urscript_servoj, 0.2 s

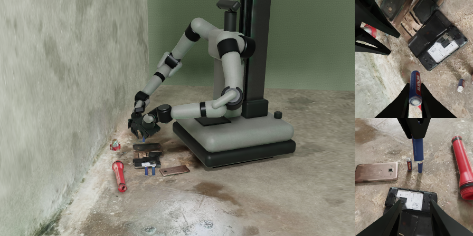R joints -28 37 -55 -75 21 -12 -47, 430 -21 141, 2 85 -52, 100 -4 -3, 34. L joints -15 38 -27 -97 -40 -41 -62, 434 70 178, 4 -55 -83, -51 71 -49, 13. Camera 839 1715 882, -30 -89 -34, -95 32 0
servoj([-0.4856, 0.6420, -0.9648, -1.3081, 0.3600, -0.2123, -0.8234]) # right
rq_move(160) # right
servoj([-0.2563, 0.6550, -0.4662, -1.6965, -0.7031, -0.7099, -1.0772]) # left
rq_move(219) # left

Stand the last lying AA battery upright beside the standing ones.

servoj([-0.5452, 0.6735, -1.0708, -1.4207, 0.3504, -0.0129, -0.6796]) # right
rq_move(107) # right
servoj([-0.2568, 0.6997, -0.5037, -1.7650, -0.7430, -0.5582, -1.1783]) # left
rq_move(255) # left
